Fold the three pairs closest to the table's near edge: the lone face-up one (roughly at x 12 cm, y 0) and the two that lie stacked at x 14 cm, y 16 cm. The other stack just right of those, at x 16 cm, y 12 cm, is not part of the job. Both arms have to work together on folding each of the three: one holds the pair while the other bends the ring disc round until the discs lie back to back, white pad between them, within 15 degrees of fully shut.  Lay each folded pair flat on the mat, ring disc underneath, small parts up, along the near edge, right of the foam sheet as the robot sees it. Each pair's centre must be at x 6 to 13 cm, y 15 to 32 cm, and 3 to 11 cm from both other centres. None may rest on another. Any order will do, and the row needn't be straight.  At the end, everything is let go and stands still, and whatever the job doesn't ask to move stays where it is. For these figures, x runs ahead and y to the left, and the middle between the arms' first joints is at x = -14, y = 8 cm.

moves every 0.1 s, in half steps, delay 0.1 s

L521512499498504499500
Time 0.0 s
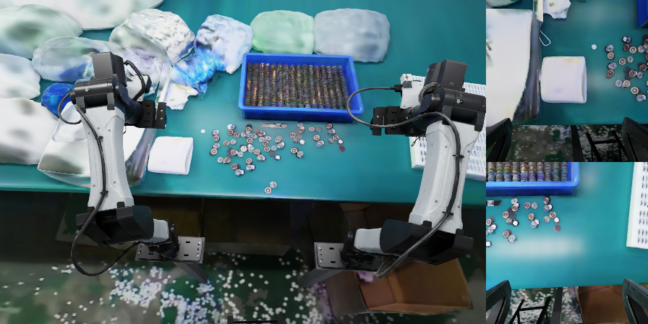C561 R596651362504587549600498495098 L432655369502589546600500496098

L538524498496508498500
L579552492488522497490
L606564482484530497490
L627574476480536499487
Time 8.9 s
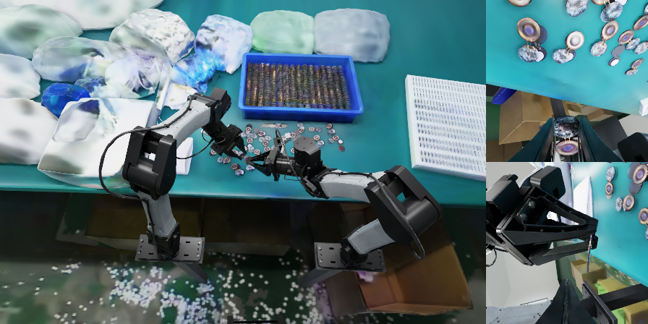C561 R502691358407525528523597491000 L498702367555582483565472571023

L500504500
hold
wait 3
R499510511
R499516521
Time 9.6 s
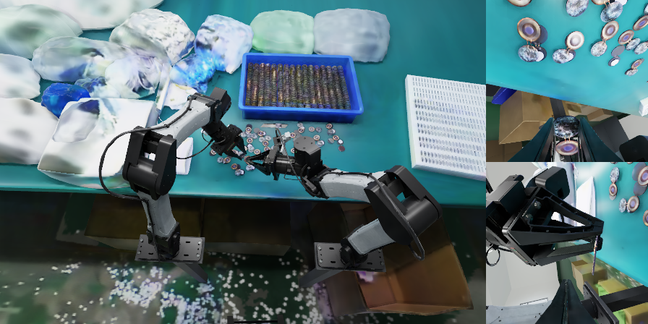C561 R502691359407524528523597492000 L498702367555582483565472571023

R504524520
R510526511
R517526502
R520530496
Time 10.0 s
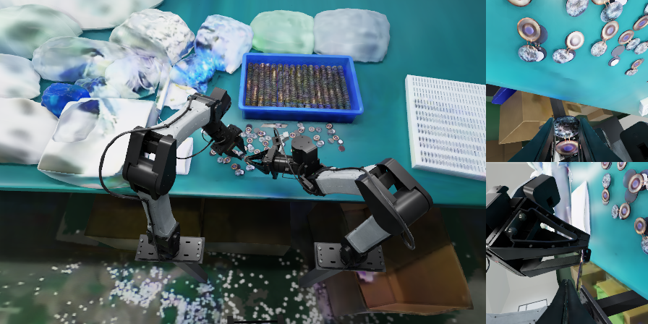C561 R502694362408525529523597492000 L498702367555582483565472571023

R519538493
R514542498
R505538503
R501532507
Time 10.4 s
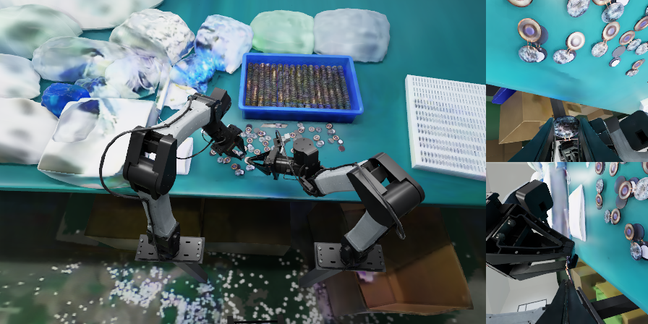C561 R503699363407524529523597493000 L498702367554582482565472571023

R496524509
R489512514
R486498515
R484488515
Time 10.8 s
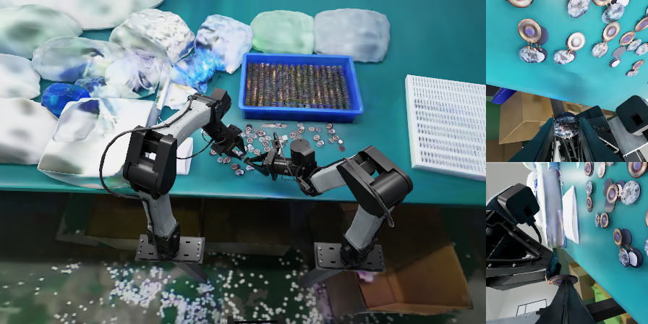C561 R502703365407525529524597491000 L498702367554582482565472571023

R488484512
R488484507
R489490504
R493492501
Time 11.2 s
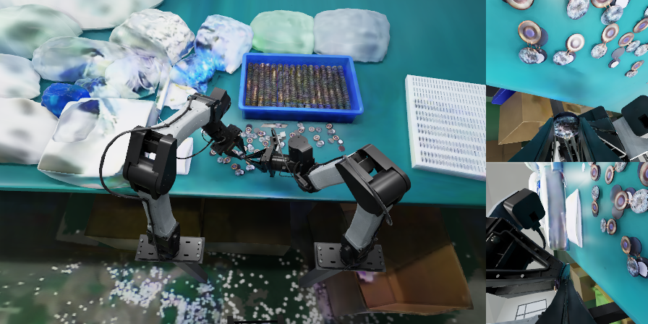C561 R500702367407525529523597492000 L497702368554582483564472571023

R494492499
R496490500
R496490500
R496490500
R496490500
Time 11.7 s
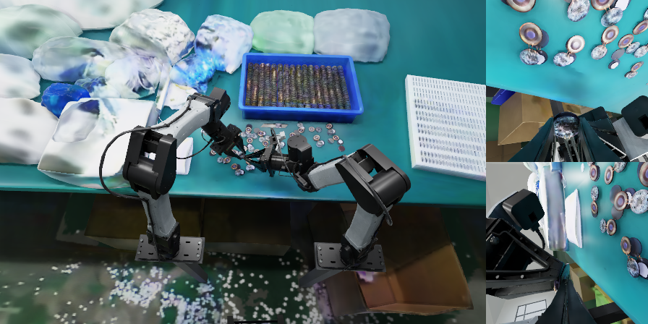C561 R500702367408525529524597491000 L497702368554582483565472571023

R496490500
R496490498
R498490499
R498490499
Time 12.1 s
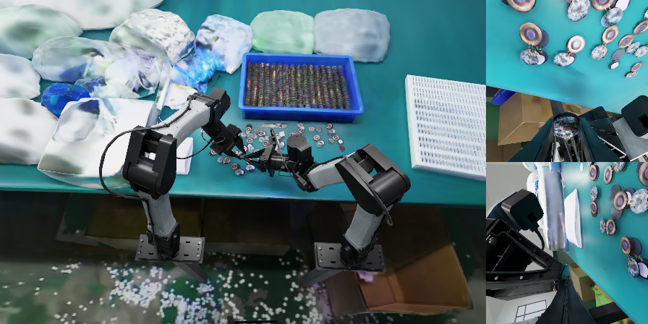C561 R500702367408526529524597491000 L497702368554582483565472571023

R498490499
R498490499
R514498480499494502500 L469516494508508515490
R530506461499488502500 L436532489518514531490
R569506444492478498500 L399556480530518557490
R604506437486472493500 L370570475541522575490
R608484479486476491500 L383562475546528575490
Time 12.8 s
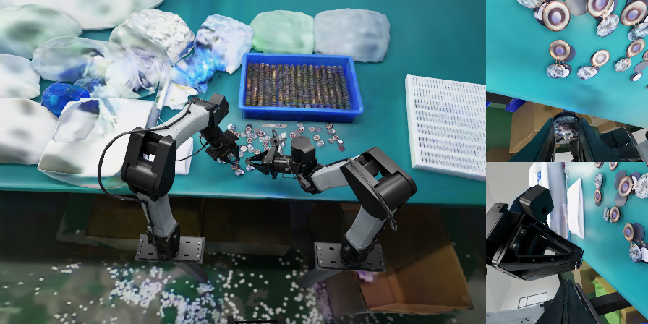C561 R506698363405523523522597494000 L487711362536592484574483565023

R588468507488474492500 L405554481546534571490
R560468522487474496500 L437548492538530554490
R549468528486478498500 L459544502533526538490
R539492512484484497500 L470538512526516524490
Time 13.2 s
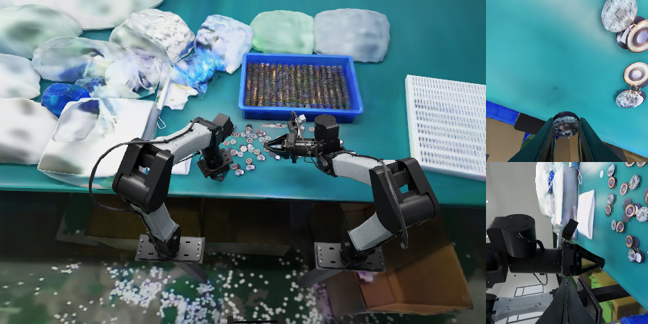C561 R516686371404521518522598501000 L478719355510599491585497552023

R532514507481490498500 L477534516519510516490
R523534493478494496500 L482524518515504510490
R516544490478496496500 L485518517512502508490
R512546488478496496500 L486514515510502507490
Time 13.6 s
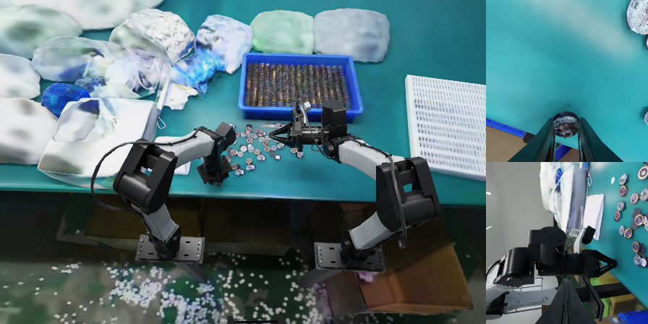C561 R520680374403521514521598504000 L476725354503600495588499548023

R511542490479498497500 L487510514508502506490
R512542493482498496500 L486508511507502508490
R512540493482500496500 L486506511507502508490
R510536494484500497500 L487506509507502508490
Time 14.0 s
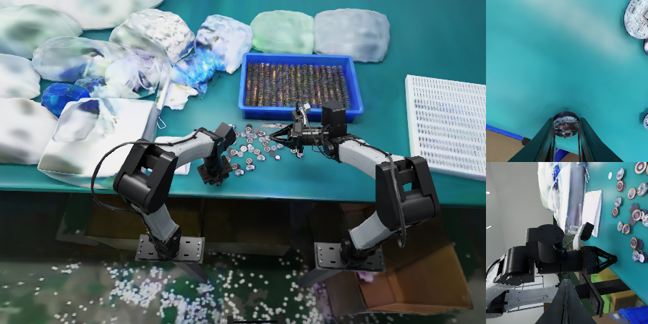C561 R520682374403521513522598501000 L476725354504600496588499548023

R505524494487500498500 L487506509505502507490
R503514493494500499500 L488506507505502507490
R503510495 L492502507505502504490
R502508496 L494502504
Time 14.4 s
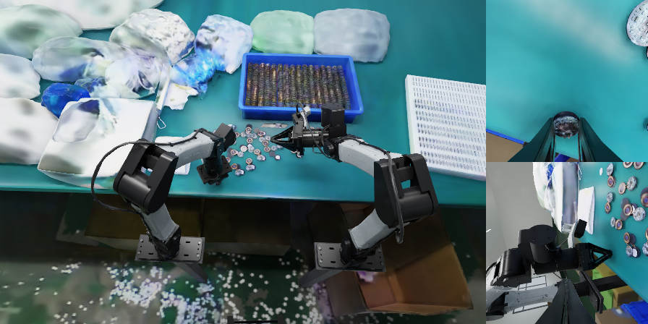C561 R521684373403523512523597496000 L475726355501600499588500547023

R502506496
hold
hold
hold
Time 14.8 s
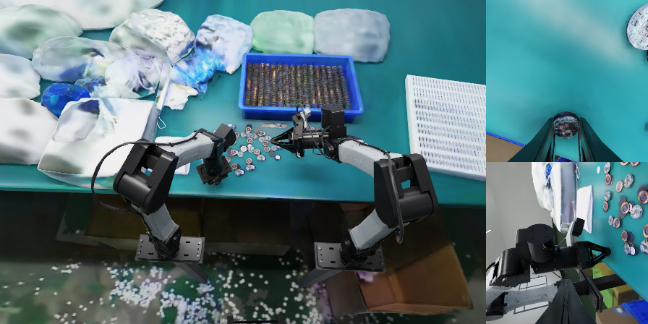C561 R521685373403523512523597495000 L475726355500600499588500547023

hold
hold
L500500500500500500514
L500500500500500500514
L500500500500500500510
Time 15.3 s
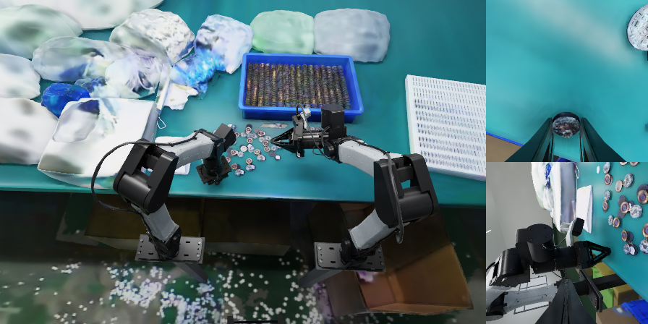C561 R521686373404523512523597495000 L474726355500600499588501547035

hold
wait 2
L496474485493498501500
L490450471485498504500
L539428512502492487500
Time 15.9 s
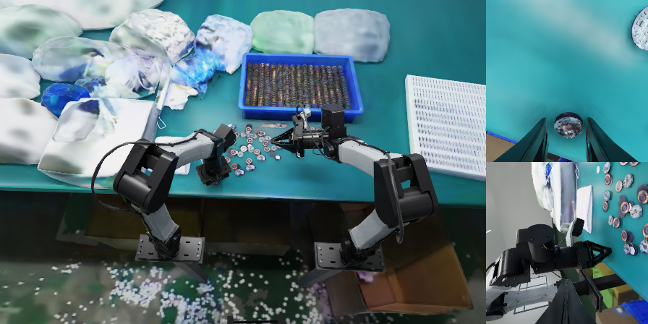C561 R521685373403523512523597495000 L473725354498600496588504547035

L594412563522486468500
L620432578529486463500
L622460570526488464500
L578500535510490478500
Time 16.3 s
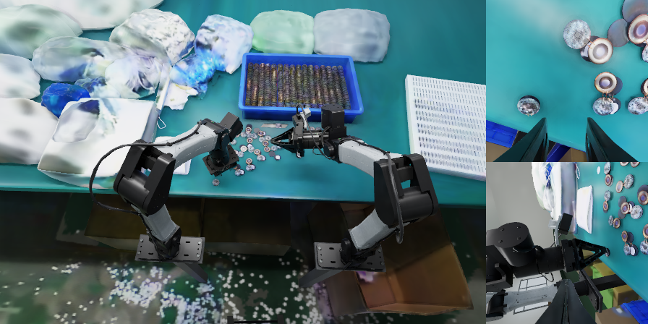C561 R521685373403523512523597496000 L486715363510599508587487548035

L543528512499492488500
L521522503496492494500
L514510502499494493500
L513502500498496495500
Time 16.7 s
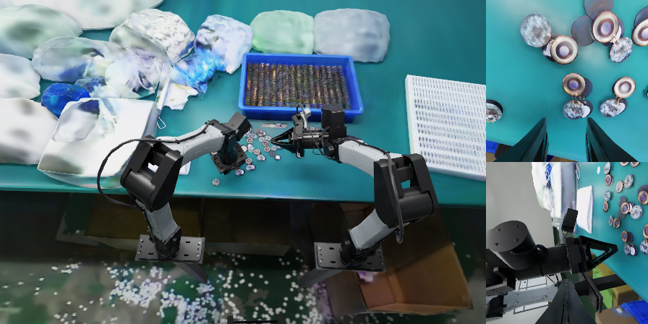C561 R521685373403523512523597496000 L490719364513599509585485551035

L512502499498498495500
L512500499
L512500499
L510500498
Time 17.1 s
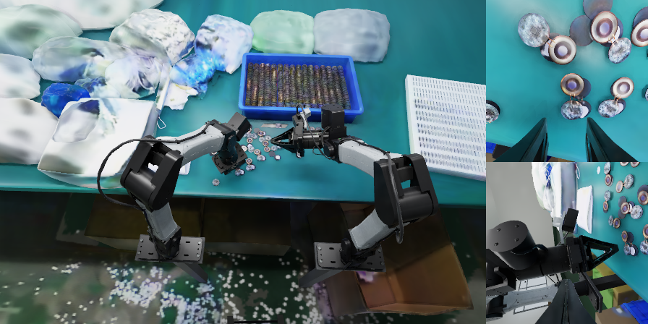C561 R521685373403523512523597496000 L491719364514599509584484551035

L507500499
L504500500
hold
hold
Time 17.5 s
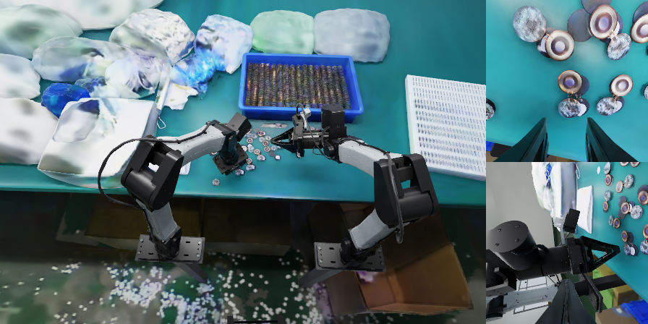C561 R521685373403523512523597496000 L492719364515599508584483552035

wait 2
L507514503503500499500
L515528505
L514538502
L507540499
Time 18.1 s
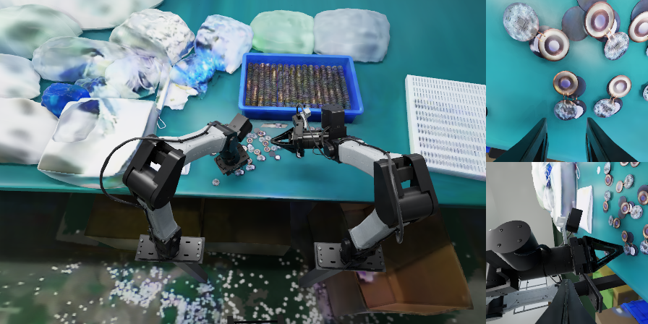C561 R521685373403523512523597496000 L493721364515598508584483551035

L499532497
L496524498499500502500
L498516499
L496510498
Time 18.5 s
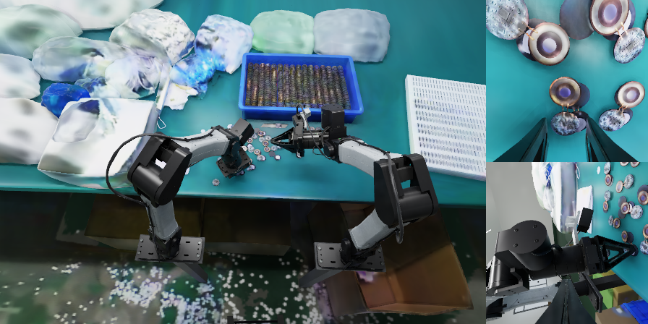C561 R521685373403523512523597496000 L494726364515599508584483552035

L496506498
L496506498
L496506498
L496506498
L496506498
L496506498
L496506498
L496506498
L496506498
L496506498
L497506496
L495506496499500502479
L495506496499500502479
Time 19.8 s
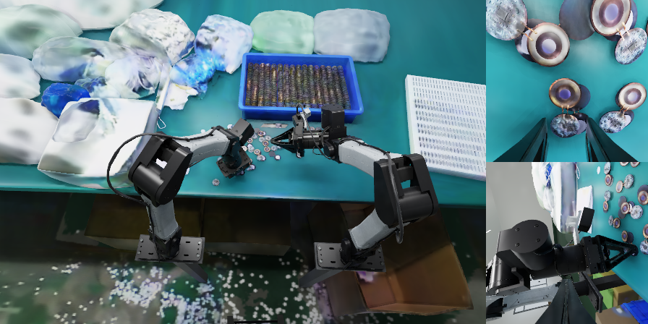C561 R521685373403523512523597495000 L494726364515599508584483552026

L497502496500500500489
L497502496500500500493
L497502496500500500492
L497502496500500500492
L487480481494504504490
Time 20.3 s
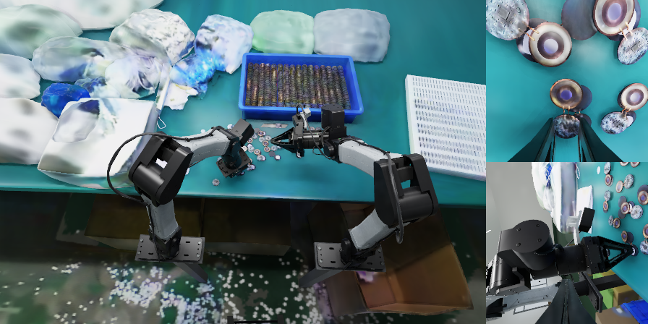C561 R521685373403523512523597495000 L494726364515599508584483552023

L476458462486508506490
L490432475495538496490
L504406491505566485490
L519402511516588472490
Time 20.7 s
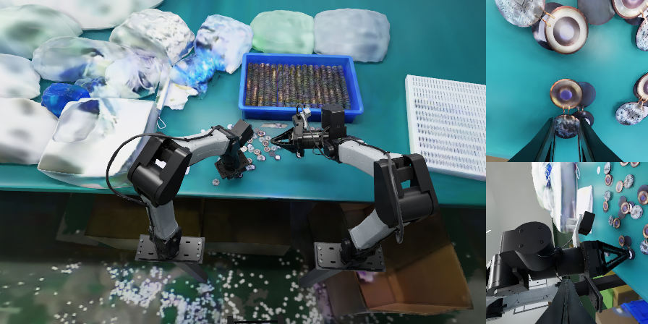C561 R521685373403523512523597495000 L492724360514599500590487541023

L523408522521598466490
L519424516523602467490
L518432509525606467490
L523430509531606464490
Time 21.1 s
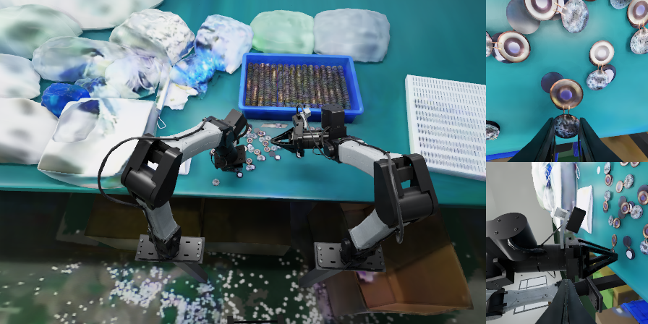C561 R521685373403523512523597495000 L494717363527596497596473497023

L524426514536606462490
L524426514540606459490
L525424517545604457490
R485500508502502501500 L524426516548600456490
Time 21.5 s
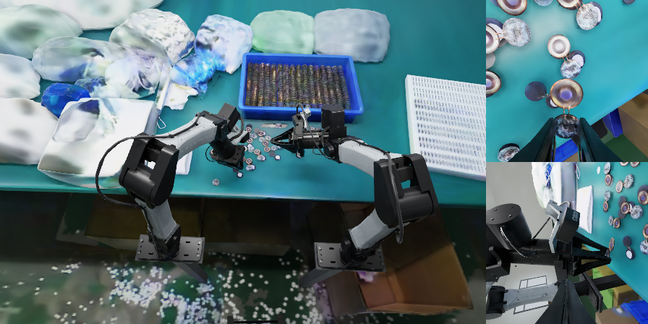C561 R521685373403523512523597495000 L495712364539592493578463450023

R470500517504504500500 L522428515548596456490
R454506518504504500500 L519432516545582462490
R442516514 L518436518541570464490
R438526514 L515446514532550471490
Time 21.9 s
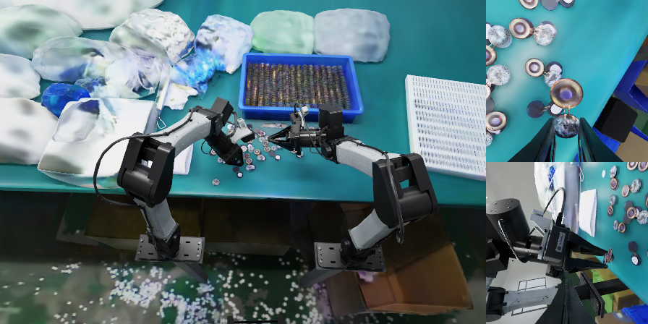C561 R518684374403522513522597498000 L496708366548587491550465421023

R439528515496502498500 L513452511524534478490
R449524513 L511458510515520483490
R457518511496500498500 L511460510511512486490
R472508513 L511462510509508486490
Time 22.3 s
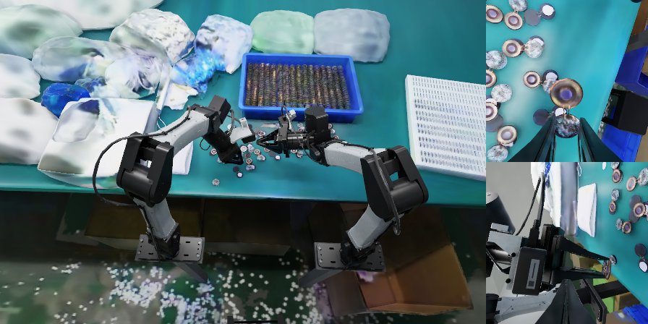C561 R509688373403524511523597495000 L497706366552585491533470411023

R481504516 L511462510506504487490
R487502514 L511464510506504487490
R489504513 L509468509505502489490
R488506512 L505478503503502493490
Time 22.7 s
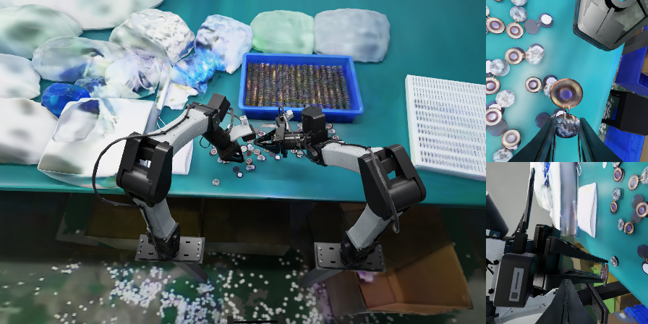C561 R508688373404524511523597495000 L498704368555583492531471409023

R488506512 L503486499
R491504509 L501488498
R494502504 L499490502
R496498503 L499492502
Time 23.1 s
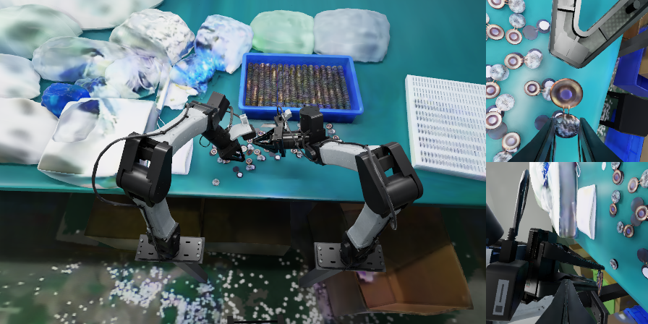C561 R507689375404524512524597495000 L498703367556582491529470409023

L499492502
L499496502
hold
hold
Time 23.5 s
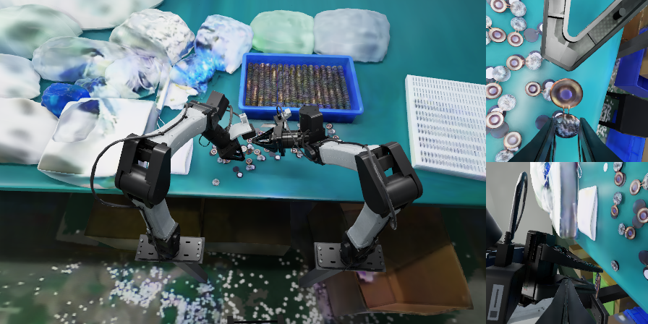C561 R506689375404524512523597496000 L498702367556582492529471409023

hold
R489520490
R478538481
R485548480
R502554481
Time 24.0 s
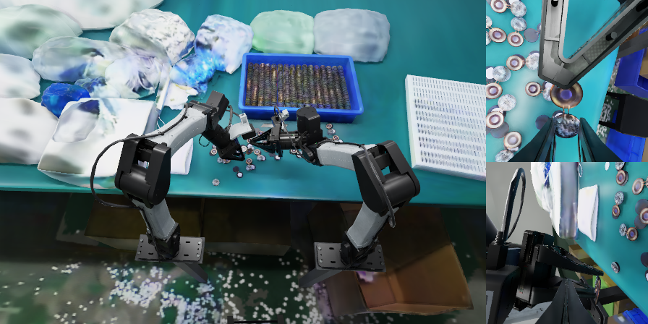C561 R503692373403524511523597496000 L498702367556582492529471409023

R518546491
R521538493
R516538490
R512540488
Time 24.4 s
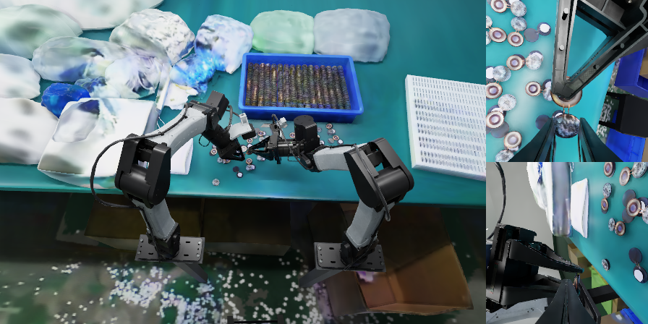C561 R504697372403524511523597496000 L498702367556582492529471409023

R503538484
R495534482
R490526484
R482520482
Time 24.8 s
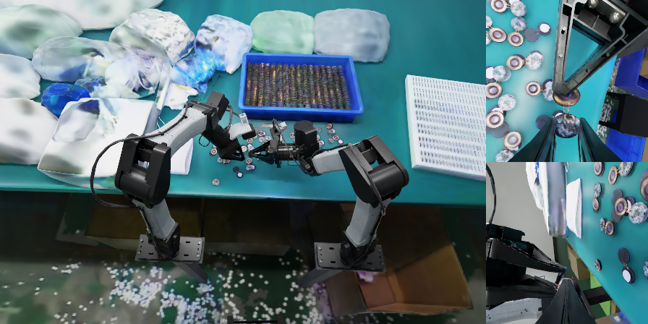C561 R504702371403524511523597496000 L498702367556582492529471409023

R482510482
R483504485
R486498489
R486494491
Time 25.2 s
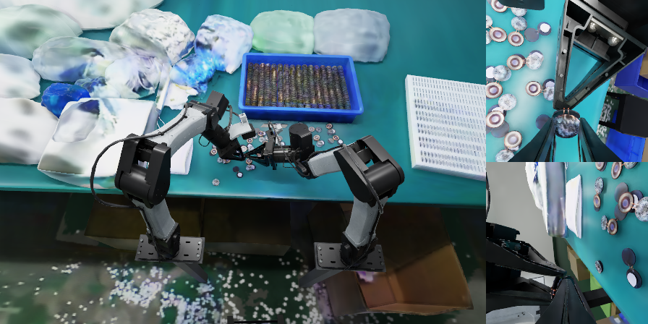C561 R500703369404524511523597496000 L498702367556582492530471409023

R494494495
R499492497
R501492498
R501492498
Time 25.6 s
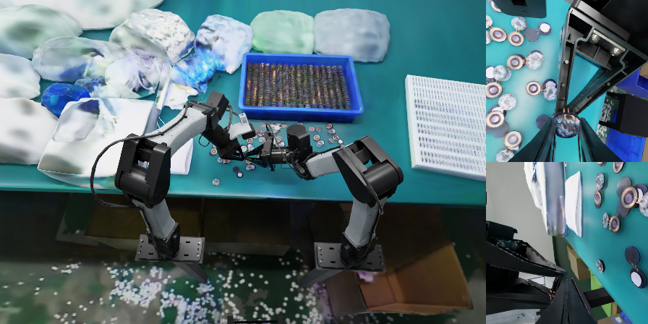C561 R499703369404524511524597495000 L498702367556582492530471409023

R501492498
R501492498
R501492498
R501492498
R501492498
R501492498
R501494498
R501494498
R499494497
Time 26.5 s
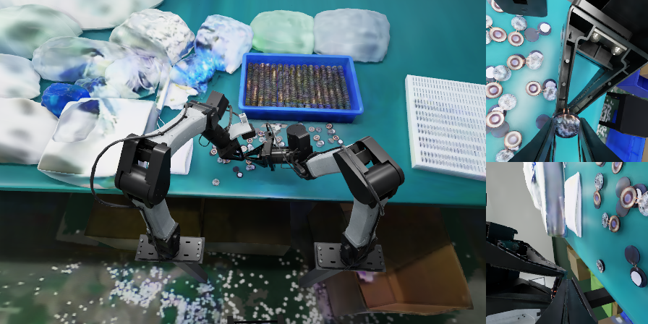C561 R499702369404525512524597494000 L498702367556582492530471409023

R498496499
R498496499
R498496499
R498496499
R498496499
R500496500
R500496500
R500496500
R523510489500494500500 L472512498497480512490
R546522478496488498500 L444522496491460523490
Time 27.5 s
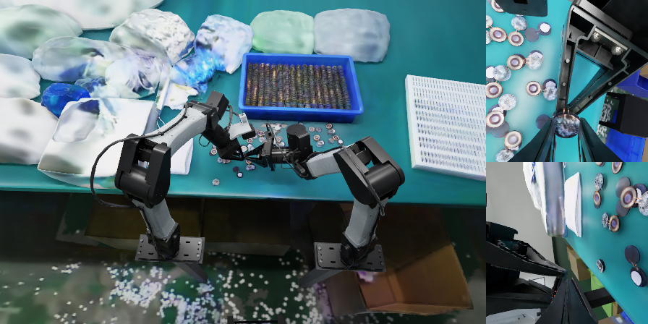C561 R499702368404525512524597494000 L497702367556583492531471409023

R581544488496502476514 L404536478481432535490
R608566505495522451507 L380540467476412540490
R588572498499520428509 L388540466473400542490
R560578482499510413500 L403540471472396544490
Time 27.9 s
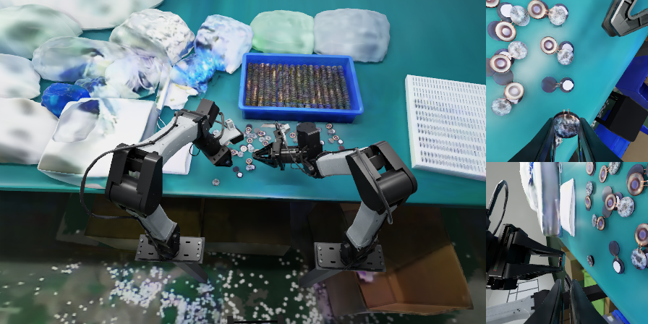C561 R510702370408534519534594499008 L482708362540591500565471430023

R540580473499492400511 L419542479472394544490
R536576466501482392508 L423548476474392545490
R543568465501470387512 L426546473478396545490
R552566461498462384508 L431542473481400544490
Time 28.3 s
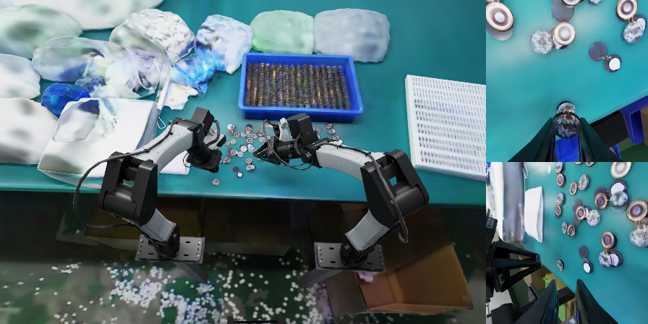C561 R509703370424561520564577509020 L472713360522598503593480468023

R558566463492452383510 L449536482490418535490
R563574461486448382507 L461536488494434526490
R564576460480444384509 L473548483493458519490
R562566459479440390506 L480558482491476514490
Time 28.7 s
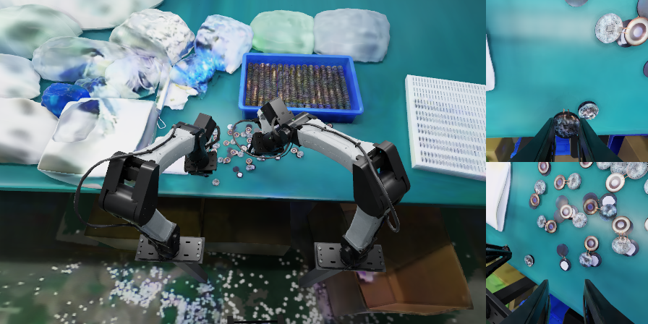C561 R506702371458590513587536534034 L466718358505600504600494508023

R552556465481444406507 L485554480490488511490
R546548469482450418505 L488544483491492509490
R544546472482464436500 L492526489497496507490
R538542476482474449500 L493518492497498505490
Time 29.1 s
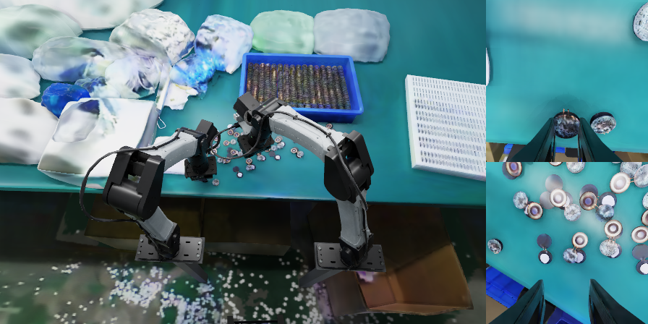C561 R503704372482598507584512553041 L465724356503600500599497513023

R545542475481486460500 L492514489497498505490
R547538476482492467500 L493514488495498506490
R547538476483496472500 L491514487495498506490
R543538476483496474500 L493514488495498506490
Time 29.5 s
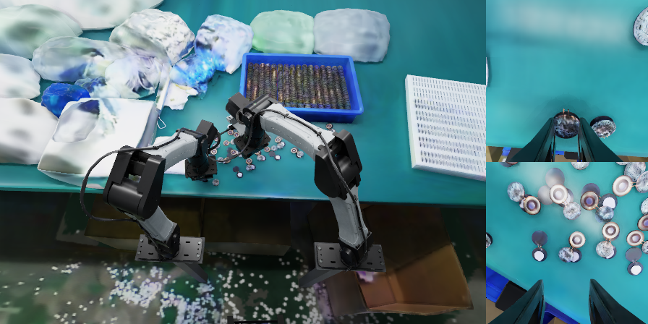C561 R504705371490599506580504560041 L465724357502600501599497513023

R539538479483498474500 L493512488496500505490
R539538479484498477500 L495508491
R534534481485500480500 L497502496
R528522483488500483500
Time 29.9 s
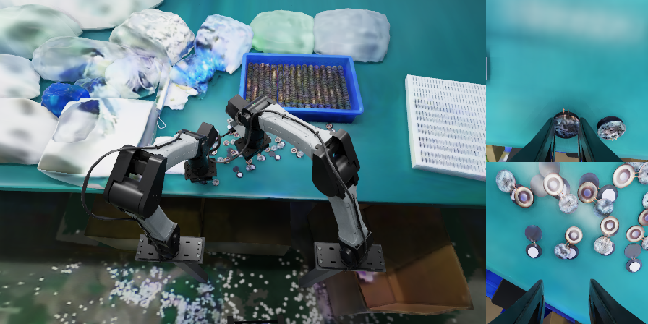C561 R506708370496600503580502560041 L464726355500600499599500514023

R522510486492500489500
R515504492495500493500
R506498496
hold
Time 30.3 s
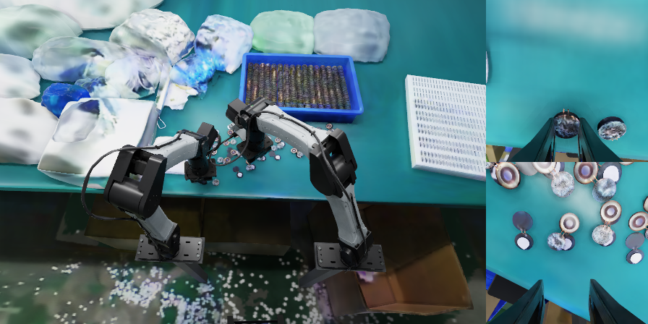C561 R508709368501600499579500561041 L464726355500600499599500514023

hold
R496498503
R496500503
hold
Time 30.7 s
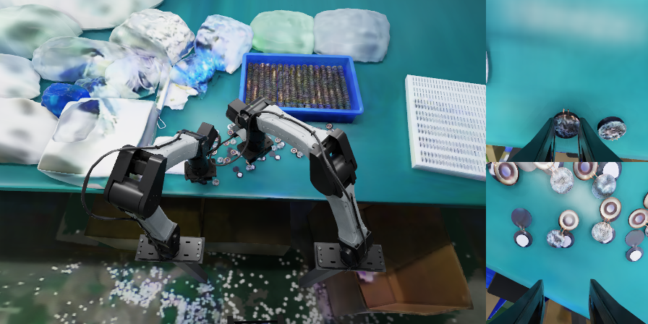C561 R509709368501600499579500561041 L464726355500600499599500514023

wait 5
L500500500500500500514
L500500500500500500514
L500500500500500500510
hold
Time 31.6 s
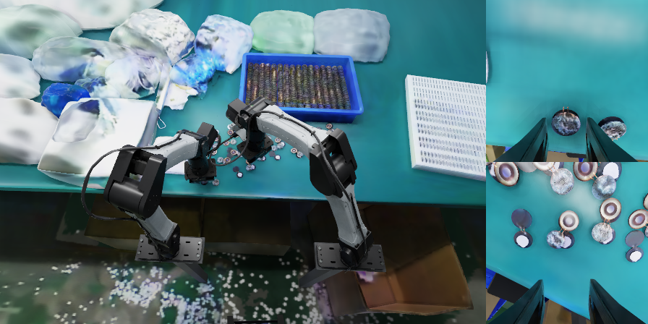C561 R508709368501600499579500561041 L464726355500600499599500514035

hold
hold
L512470475486508491500
L522442450474516481500
L525406472477524447505
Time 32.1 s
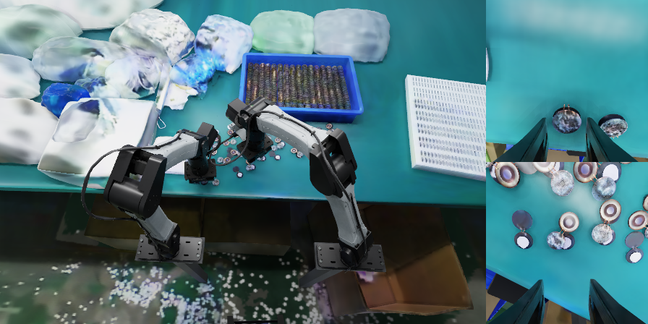C561 R508709368501600499579500561041 L464725354501600496599500512035

L521380501486530418505
L500374527499524400508
L496380531511524394506
R479508497496502498500 L495404520516520406507
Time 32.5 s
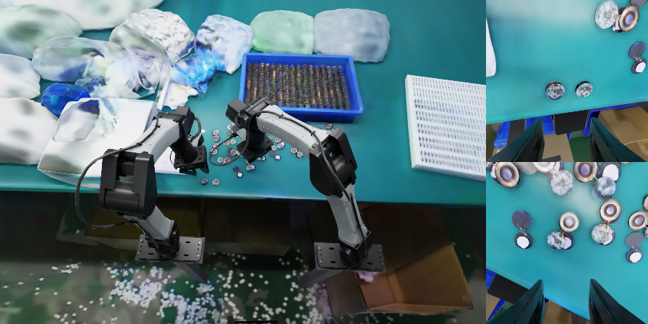C561 R508709368501600499579500561041 L463710358533594491594467507044

R457516493494504495500 L495426515518516416500
R412532502500504500500 L499448511516510439500
R383544504505500504500 L499460511514506456500
R415548492502498501500 L506468505512504470500
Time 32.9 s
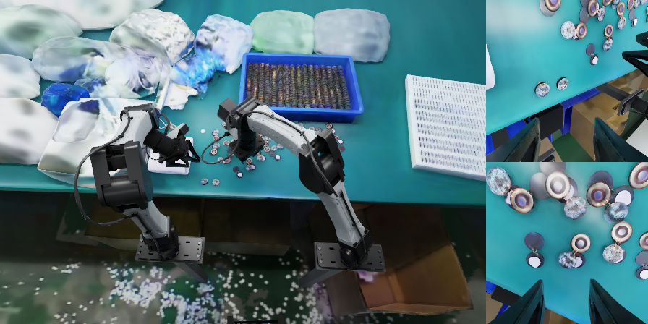C561 R499713371500600500580500560041 L458702361563578494578437502049

R460546485497500496500 L510474503510502480500
R498528486495504496500 L510480503505500485500
R507510495497504496500 L508482502503500488500
R506506496 L508484502503500488500
